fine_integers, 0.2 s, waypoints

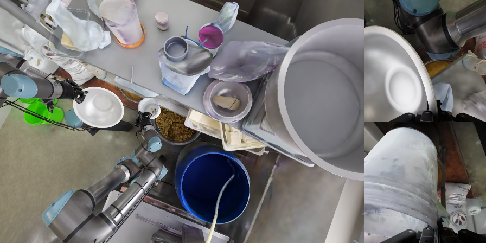R 320 33 183, 16 78 -61, -99 13 -10, 7. L 219 249 422, 21 11 -97, 24 96 16, 5. Camera 413 -270 1187, 6 6 -100, 70 -72 0
32044,3297,18288,-15678,16956,6649,664,21874,24869,42162,3867,29135,1976,484

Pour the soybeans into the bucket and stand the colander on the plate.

36266,1822,18288,-12888,18012,6090,10,21881,24873,42150,3801,29171,2122,0
